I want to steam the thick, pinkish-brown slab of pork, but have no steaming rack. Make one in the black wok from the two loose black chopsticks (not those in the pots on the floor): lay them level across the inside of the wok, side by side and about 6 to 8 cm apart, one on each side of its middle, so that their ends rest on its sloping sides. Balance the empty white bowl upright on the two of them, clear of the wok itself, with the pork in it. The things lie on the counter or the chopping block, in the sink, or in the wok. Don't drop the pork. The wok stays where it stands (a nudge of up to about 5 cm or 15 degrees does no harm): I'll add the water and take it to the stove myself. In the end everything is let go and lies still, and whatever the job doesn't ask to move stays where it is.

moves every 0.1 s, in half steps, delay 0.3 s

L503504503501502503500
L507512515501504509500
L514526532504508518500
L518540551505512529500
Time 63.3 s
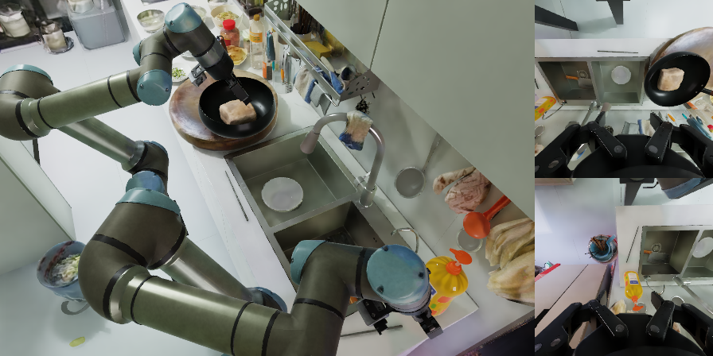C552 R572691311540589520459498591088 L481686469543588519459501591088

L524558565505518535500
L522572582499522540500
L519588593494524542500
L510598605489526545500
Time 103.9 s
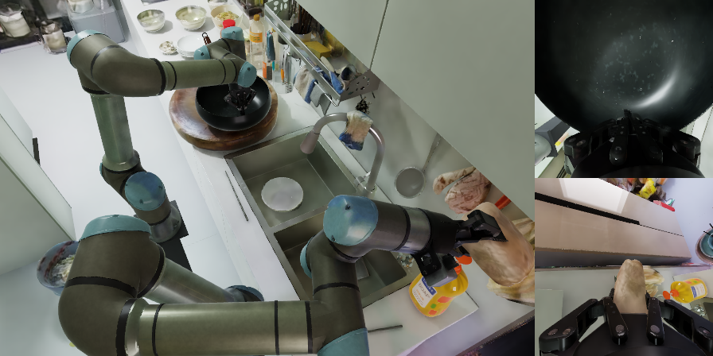C552 R599654324591541508460591496054 L474752521508598480592500540000

L504498489
L508498477
L511500468
L509498480
L507500479
L508500475
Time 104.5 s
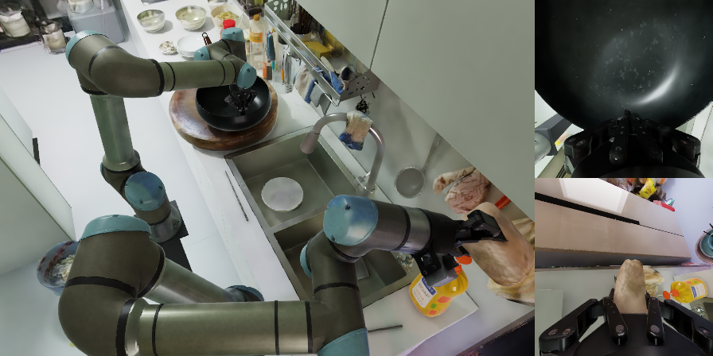C552 R599654324591541508460591496054 L474752518508598480592500540000

L508500477
L510498478
L508500475
L510500472
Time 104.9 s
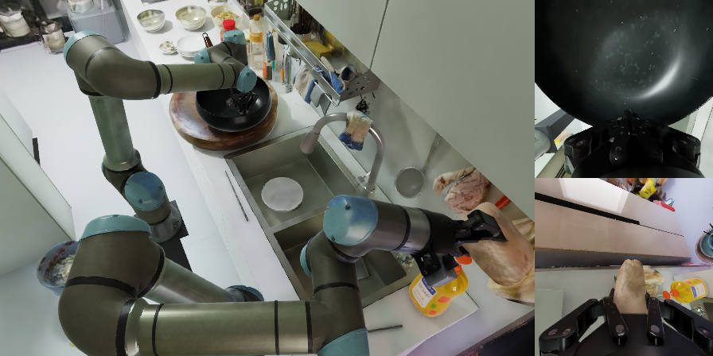C552 R599654324591541508460591496054 L476752514508598480592500540000

L510500472
L510498472
L505492487
L499484508
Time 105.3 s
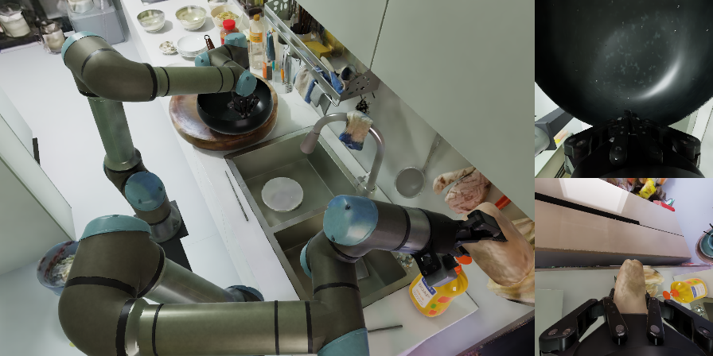C552 R599654324591541508460591496054 L477752510508598480592500540000

L497486514
L497482509
L497478503
L498466506
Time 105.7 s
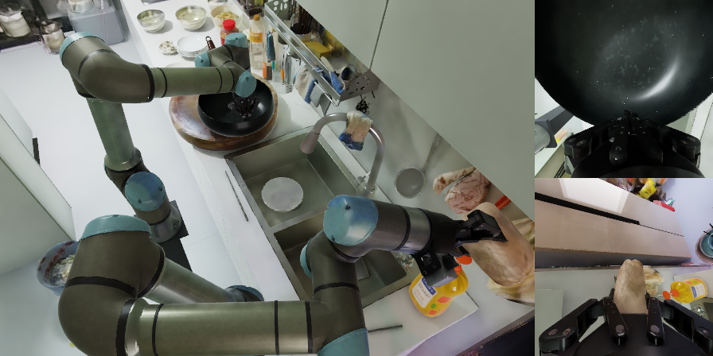C552 R599654324591541508460591496054 L478750508509598481592500540000

L498466506
L498466506
L498474506
L499474502500500500535
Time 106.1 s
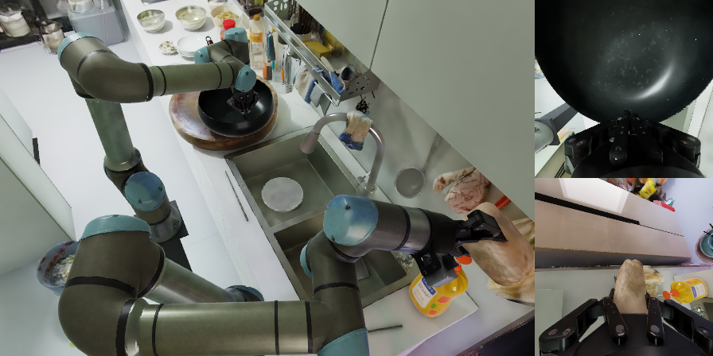C552 R599654324591541508460591496054 L477746509508598480592500540000

L500472500500500500535
L501466498500500500534
L501464498502500501522
L501464498502500501510
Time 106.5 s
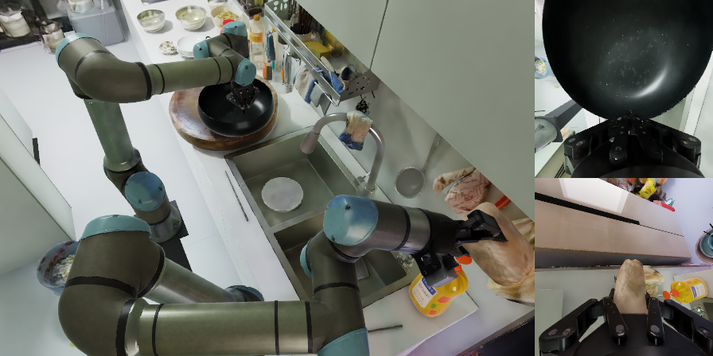C552 R599654324591541508460591496054 L477740510508598480592500540013

L501468498
L503480499
L503492499
hold
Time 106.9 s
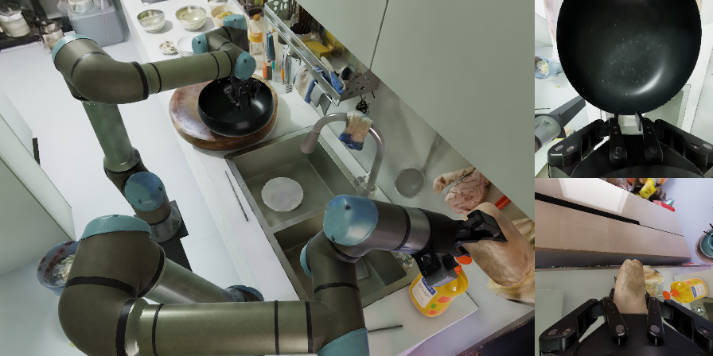C552 R599654324591541508460591496054 L477735510508598481592500540035

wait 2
L503506491
L512524464501500503500
L522552425504502506500
L527578386507502509500
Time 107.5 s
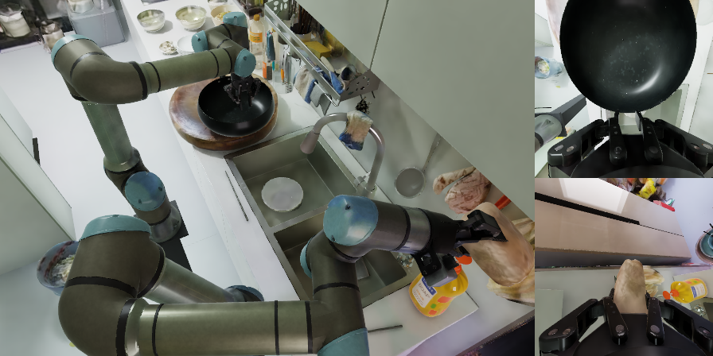C552 R599654324591541508460591496054 L478733509508598481592500540035

L519598359509502510500
L506612343512502508500
L486620339514502507500
L466620347515502505500
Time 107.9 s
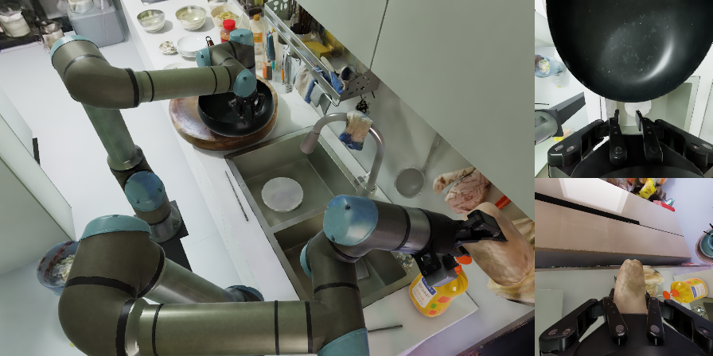C552 R599654324591541508460591496054 L482746491503599485592503539035

L450614364514500503500
L442604387513500500500
L442588412511500499500
L449568438509500499500
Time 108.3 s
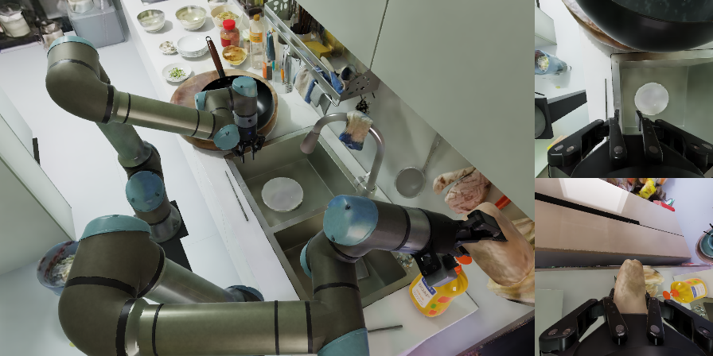C552 R599654324591541508460591496054 L477768463500600494592503538035

L466542465
L484518486
L497504497
hold
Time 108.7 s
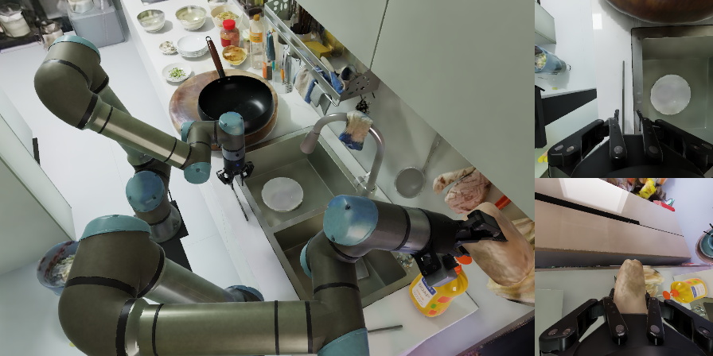C552 R599654324591541508460591496054 L467781450500600500592500538035

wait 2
L500514500
L499526502
L499534502
L499534502
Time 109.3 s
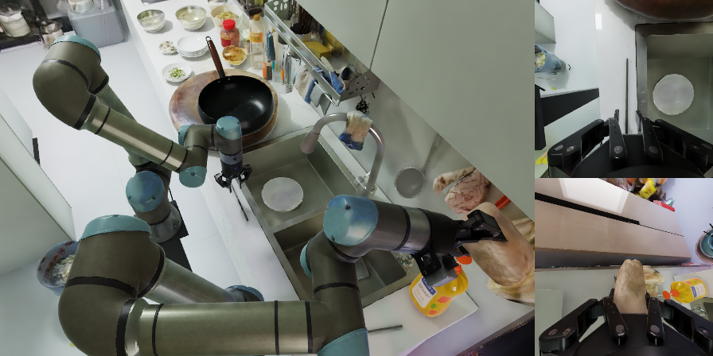C552 R599654324591541508460591496054 L467781450500600500592500539035

L499534502
L499528502
L499520502
L499514502
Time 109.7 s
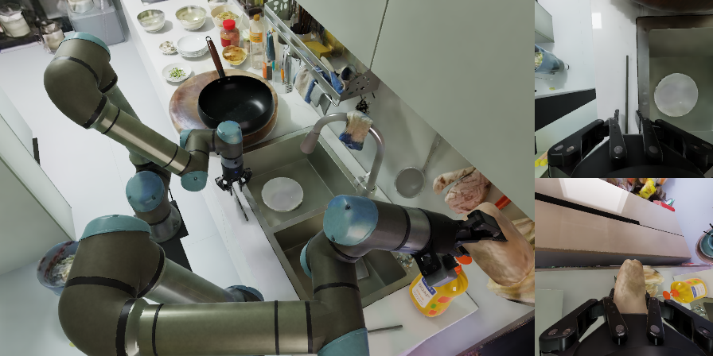C552 R599654324591541508460591496054 L467788450500600500592500538035

L497510501
L497508501
L500504500
hold
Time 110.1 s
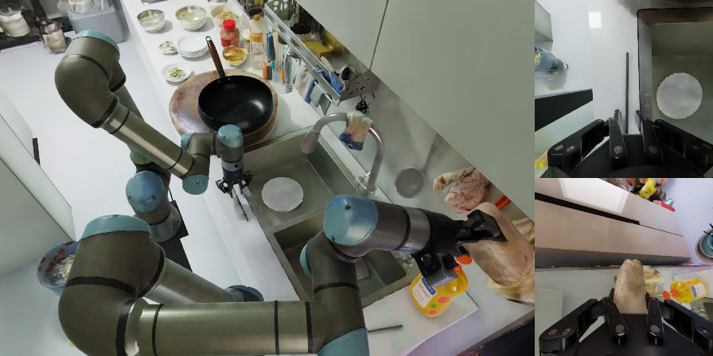C552 R599654324591541508460591496054 L467791450500600500592500538035

L500500500500500500465
L500500500500500500465
L500500500500500500466
L500500500500500500481
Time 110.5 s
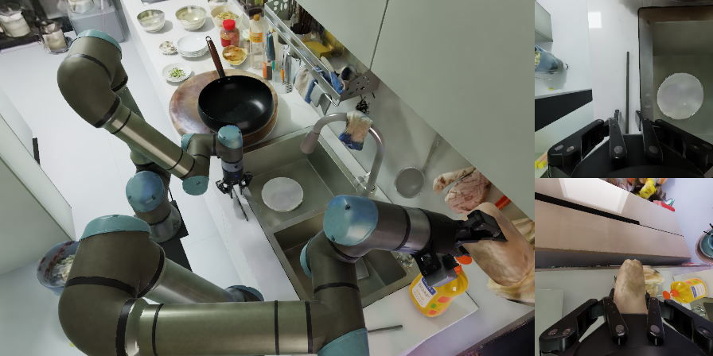C552 R599654324591541508460591496054 L467791450500600500592500538035

L500500500500500500495
L500500500500500500495
L500500500500500500495
hold
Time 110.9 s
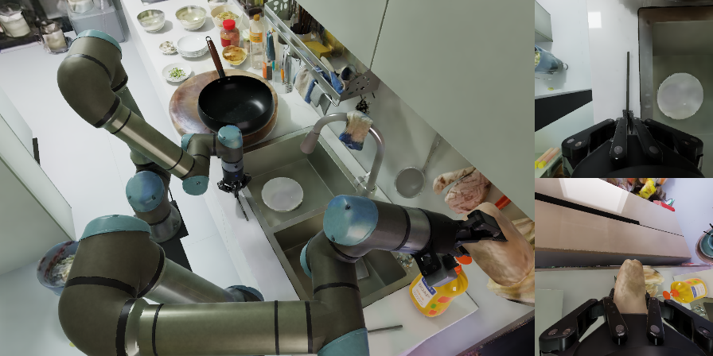C552 R599654324591541508460591496054 L467791450500600500592500538006

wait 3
L500488500
L500476500
L500466500
L500466500
L502466501
L502466501
L502470501
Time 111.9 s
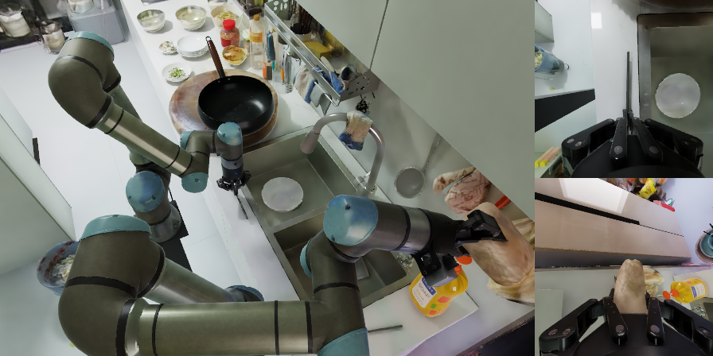C552 R599654324591541508460591496054 L467787450500600500592500538006

L500470500
L500470500
L500466500
L502466501
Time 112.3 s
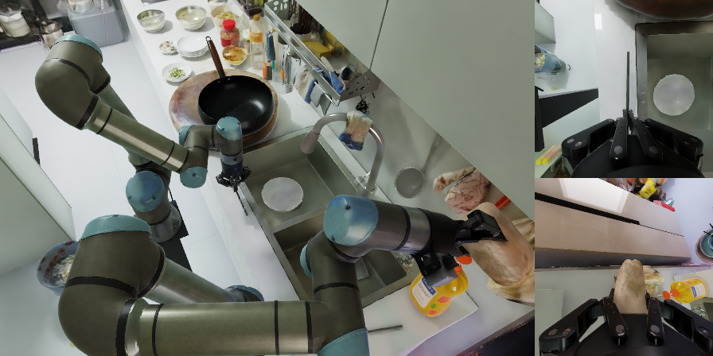C552 R599654324591541508460591496054 L467781450500600500592500538006

L502466501
L502466501
L500466500
L500466500
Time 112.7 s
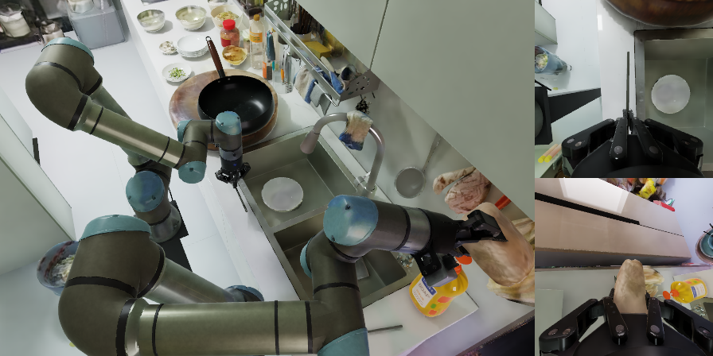C552 R599654324591541508460591496054 L467775450500600500592500538006

L500478500
L502490501
hold
hold
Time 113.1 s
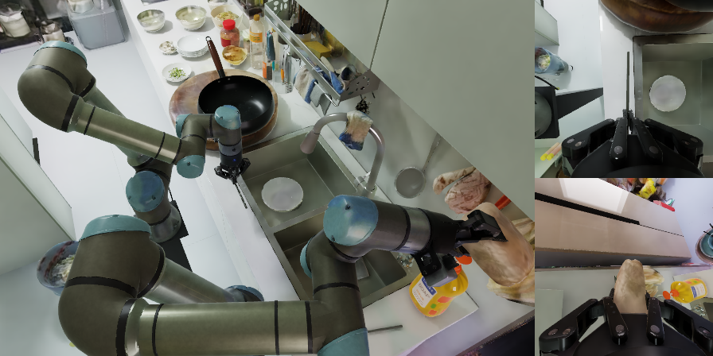C552 R599654324591541508460591496054 L467770450500600500592500538006

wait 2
L502492507499496502495
L505468527495484507495
L506436557488466515495
L506406587483450519495
L497390607478442520495
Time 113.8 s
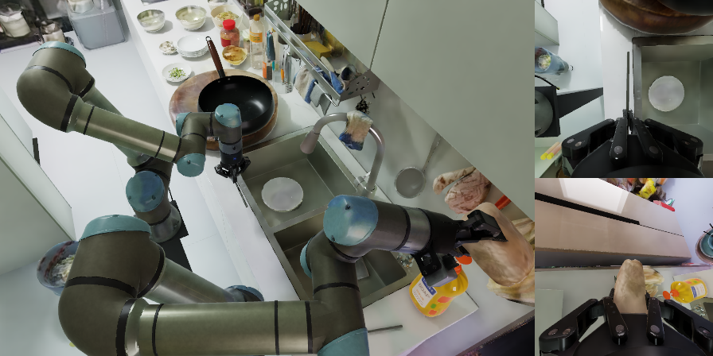C552 R599654324591541508460591496054 L468768451500600499592501540006

L485384617474440519495
L473390614475442517495
L471410596479452512495
L476440564487468508495
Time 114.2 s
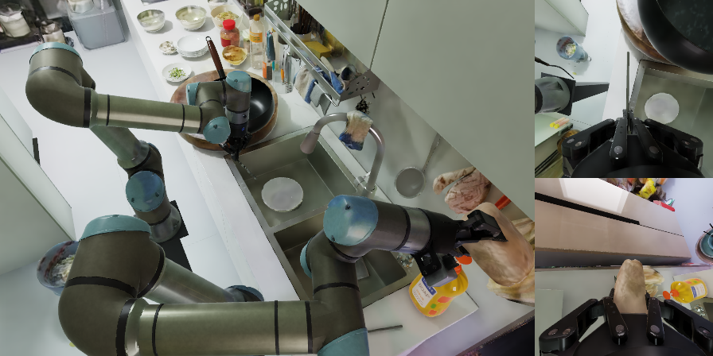C552 R599654324591541508460591496054 L468751467490599487575516565006

L486474529492486504495
L496494505
hold
hold
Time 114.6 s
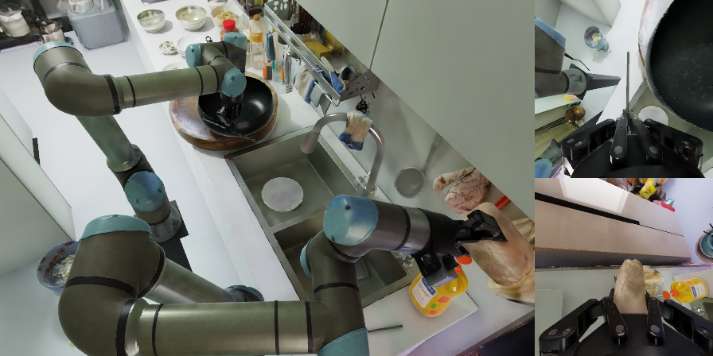C552 R599654324591541508460591496054 L463736483489595472553530580006

hold
L502500520
L506496574501502503495
L507494644502506505495
L497502700501508509495
L478516717501510511495
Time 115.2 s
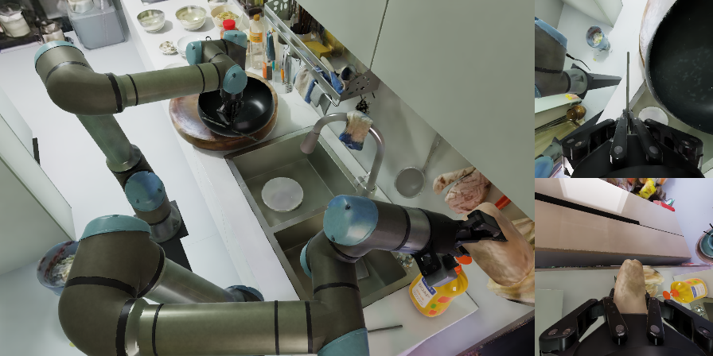C552 R599654324591541508460591496054 L464736485489595471553530579006

L464526695499508510495
L466522634497506508495
L480512563
L493504514
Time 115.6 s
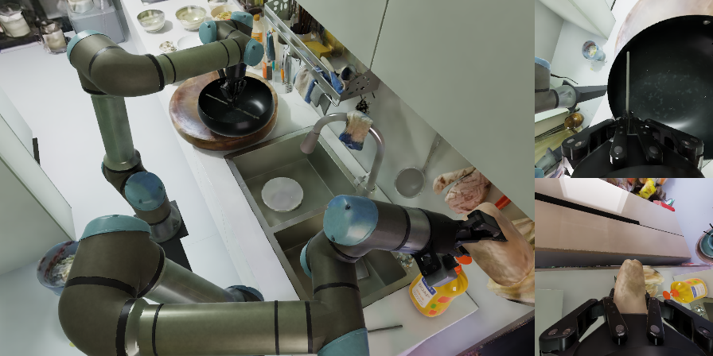C552 R599654324591541508460591496054 L462738524481594473555533577006

hold
hold
hold
hold
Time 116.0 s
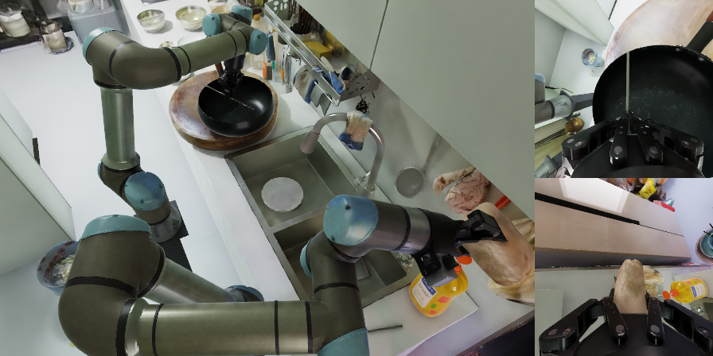C552 R599654324591541508460591496054 L459739531480594472555535576006

L503528503501498498495
L509592505501496498495
L510648501500492500495
L505638498499492502495
L501574496
L501522498
hold
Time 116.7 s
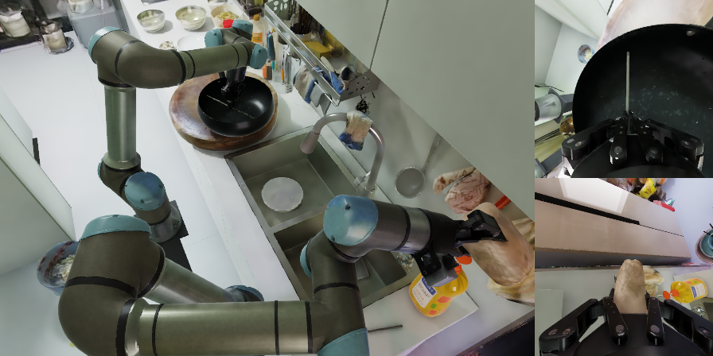C552 R599654324591541508460591496054 L460756532481594472553534577006

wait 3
L501504498
L500506500
L500506500
L500506500
L500506500
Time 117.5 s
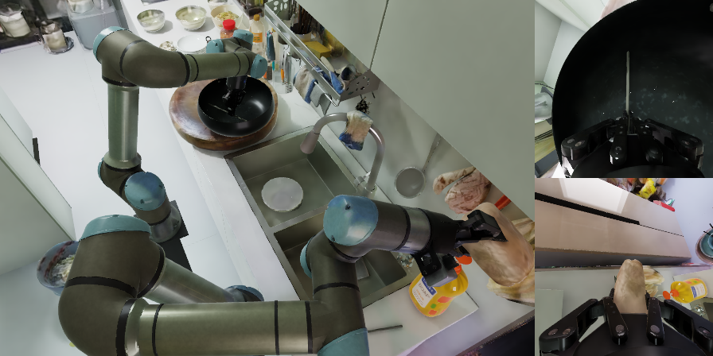C552 R599654324591541508460591496054 L460763531481594471552534578006

L500506500
L500506500
L500506500
L500506500
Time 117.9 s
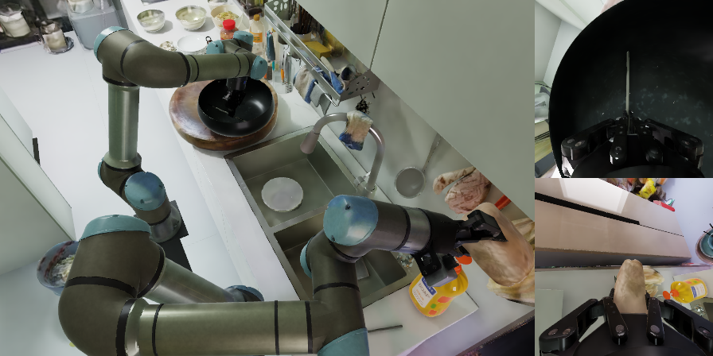C552 R599654324591541508460591496054 L460764532481594471552534578006

L500504500
L500506500
L500506500
L500504500500500500514
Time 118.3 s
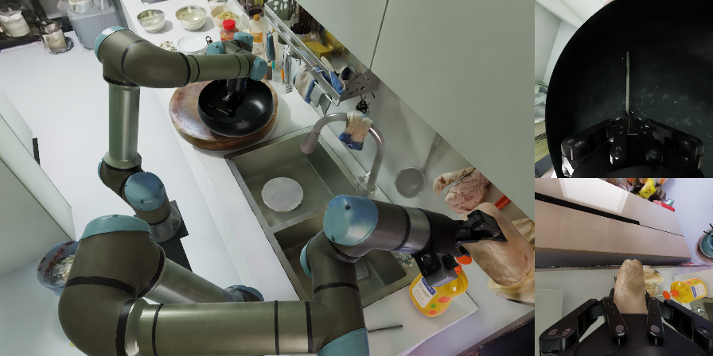C552 R599654324591541508460591496054 L460764531481594471552534578006

L500500500500500500514
L500500500500500500514
hold
hold
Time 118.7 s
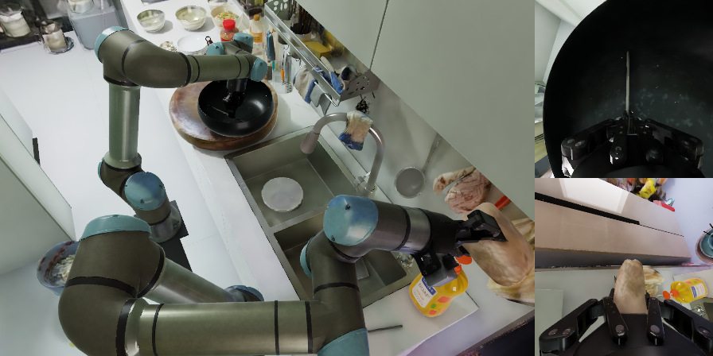C552 R599654324591541508460591496054 L460765532481594471552534578010

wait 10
L506466508
L514390520
L519320526
L511326518
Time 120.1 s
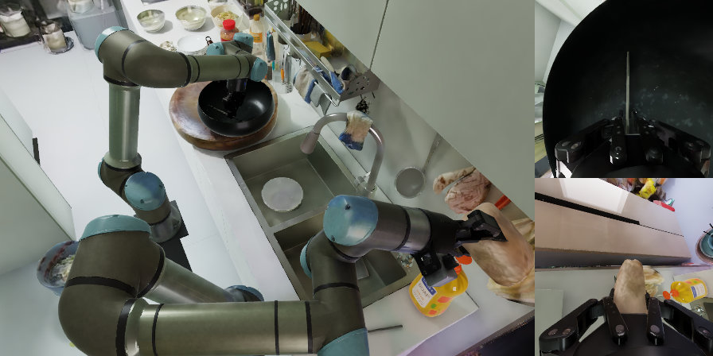C552 R599654324591541508460591496054 L461765532481594471552534578019

L502404507
L497472501
hold
hold
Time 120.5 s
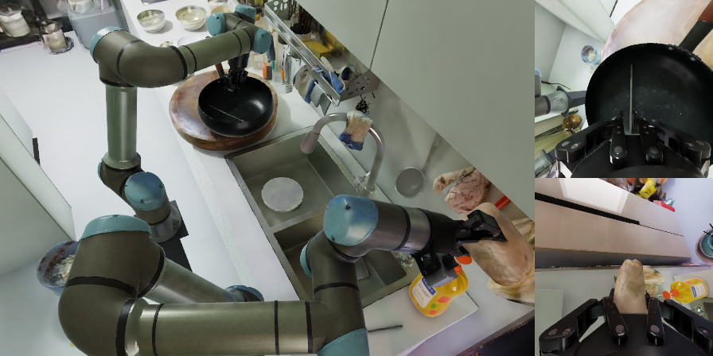C552 R599654324591541508460591496054 L463739535481594471552535578019

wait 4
L506498494500502500500
L526496473503508499500
L556490441505518498500
L586486405508528494500
L601482372508536494500
L607482342509542493500
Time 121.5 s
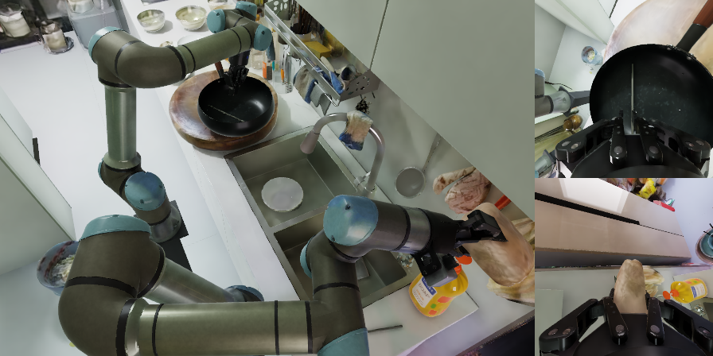C552 R599654324591541508460591496054 L466737532481594473555533577019

L604482320510546491500
L595486300511550487500
L576490287509554486500
L555496280507556486500
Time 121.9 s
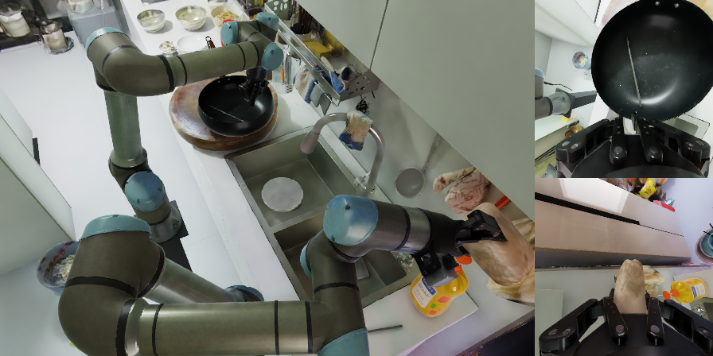C552 R599654324591541508460591496054 L486733504480597484575526561019

L532502285505556485500
L511508292506556483500
L493512307503554484500
L480516326501550484500
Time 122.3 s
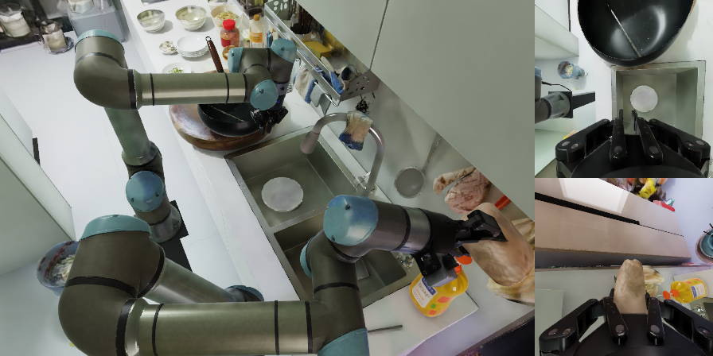C552 R599654324591541508460591496054 L497732465485599495593515533019

L469520350500546487500
L465520374500540487500
L468518402499532491500
L474516429498524493500
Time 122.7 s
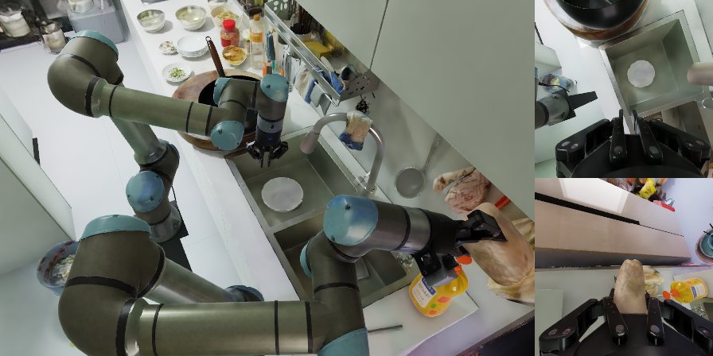C552 R599654324591541508460591496054 L494735432495600500600505501019

L483510458499514496500
L492504480499506497500
L498500493
hold
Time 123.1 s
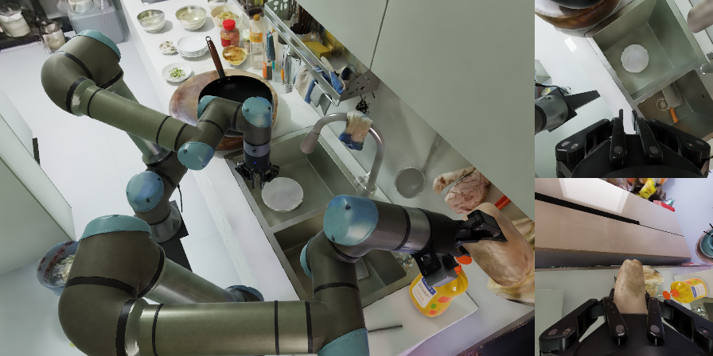C552 R599654324591541508460591496054 L489738419499600500599501485019

hold
hold
L508500494500504500500
L528496480500510500500
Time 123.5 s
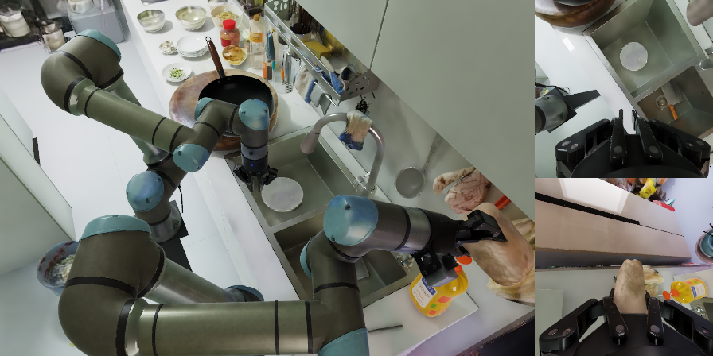C552 R599654324591541508460591496054 L489738417500600500599500483019

L561490460500522500500
L592486435500532500500
L619490412500542500500
L640500388500548500500
L656514368500556500500
L665532348500560500500
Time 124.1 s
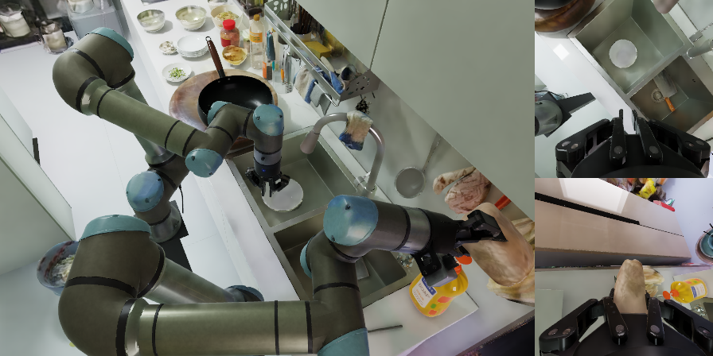C552 R599654324591541508460591496054 L501736409500600500595500469019

L663554334500564500500
L656576323502564501500
L646596318502564501500
L630612319500562500500
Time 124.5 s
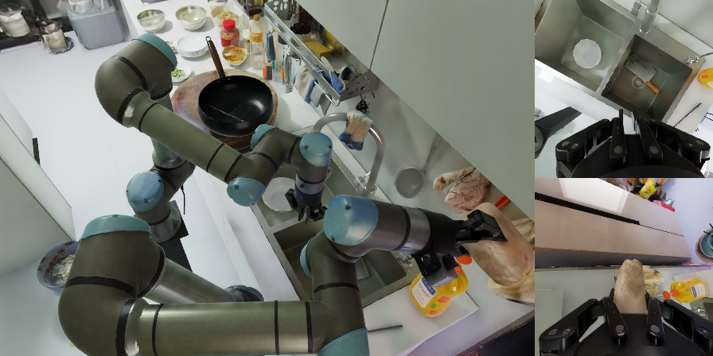C552 R599654324591541508460591496054 L529739384500600499579499438019

L609622326500560500500
L587626340500556500500
L568620358500548500500
L551608384500540500500
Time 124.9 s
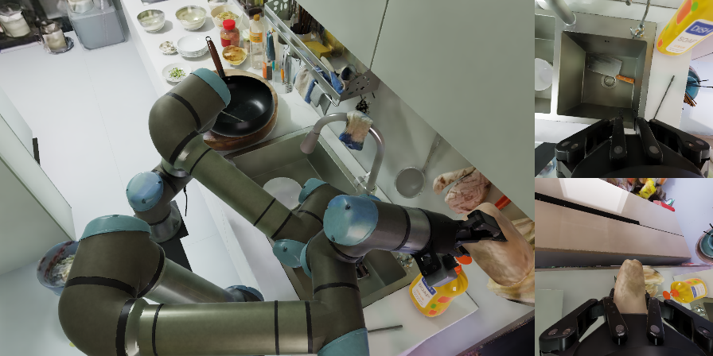C552 R599654324591541508460591496054 L557760348500600500544500410019

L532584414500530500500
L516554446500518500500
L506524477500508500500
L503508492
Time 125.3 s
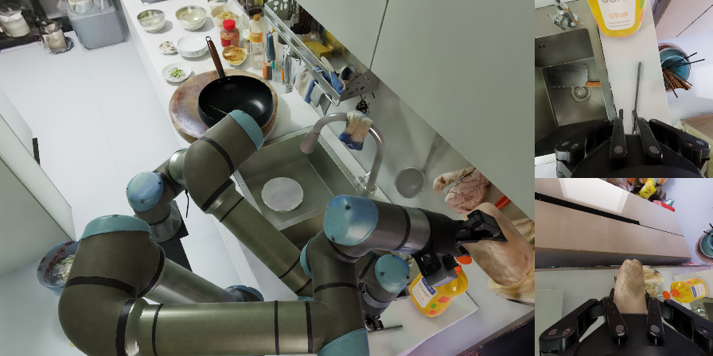C552 R599654324591541508460591496054 L567777328500600500521500402019

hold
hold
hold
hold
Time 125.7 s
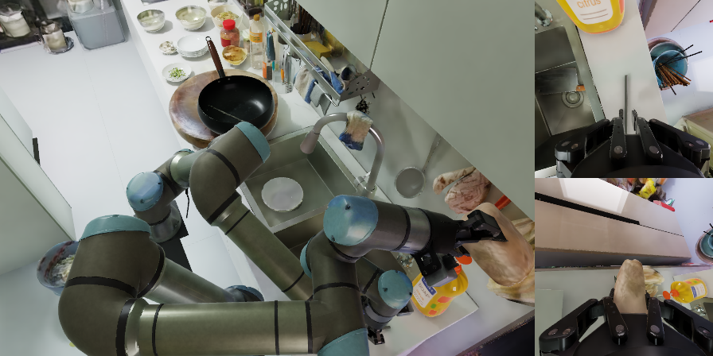C552 R599654324591541508460591496054 L568782323500600500515500401019

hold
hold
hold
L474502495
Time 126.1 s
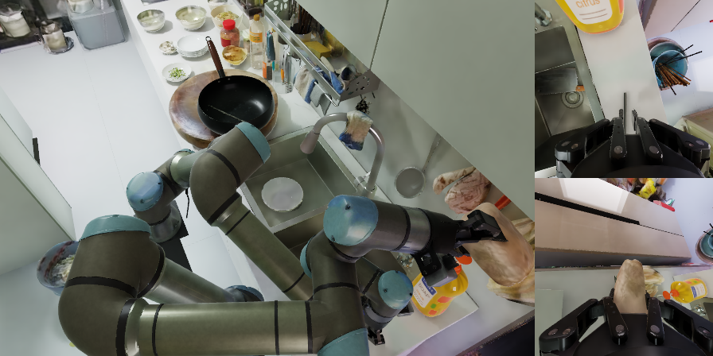C552 R599654324591541508460591496054 L568782323500600500515500401019

L420510487
L370514485
L379510490
L434502496
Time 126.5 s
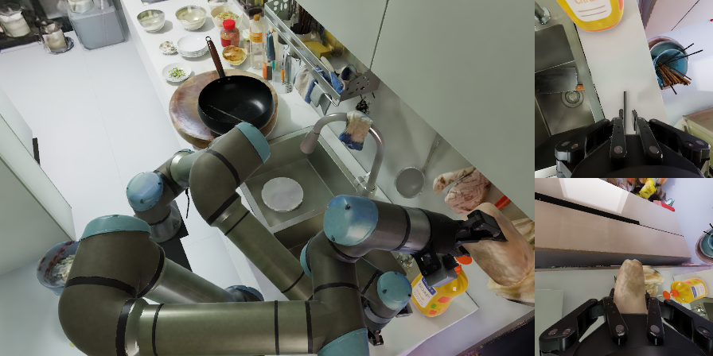C552 R599654324591541508460591496054 L565783322499600500515500401019

L484498499
L501496498
hold
hold
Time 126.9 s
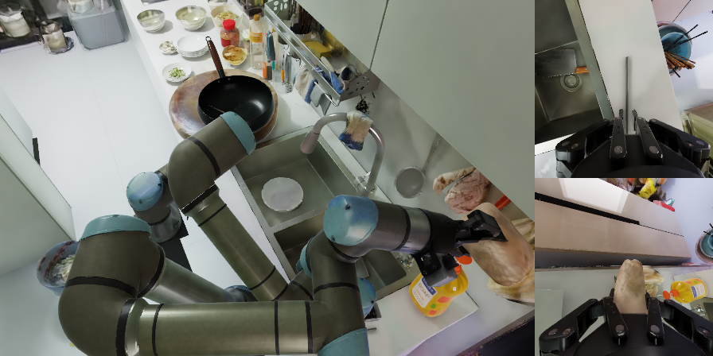C552 R599654324591541508460591496054 L548785321500600500515500401019

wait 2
L502510501
L502522501
L501534503
L501532504
L501524504
L501518504
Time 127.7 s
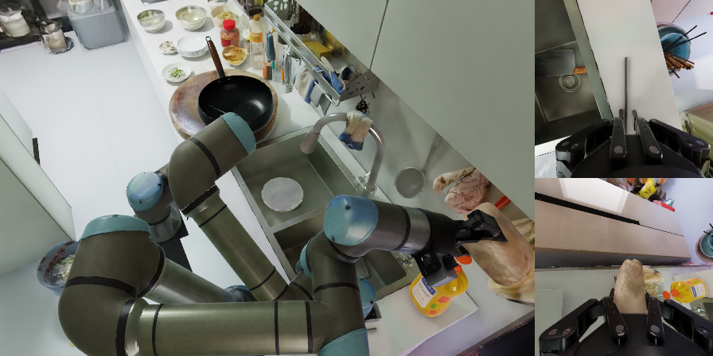C552 R599654324591541508460591496054 L548788320500600500515500401019

L501514504
L501512504
L501508504
L499508504
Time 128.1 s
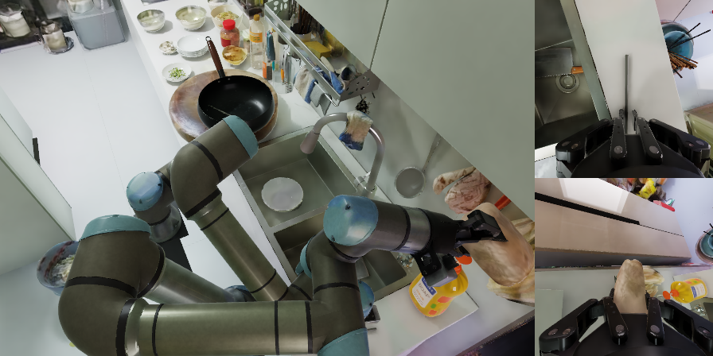C552 R599654324591541508460591496054 L548790320500600500515500401019

L499506504502500501481
L499506504502500501481
L501504503502500501482
L499504502
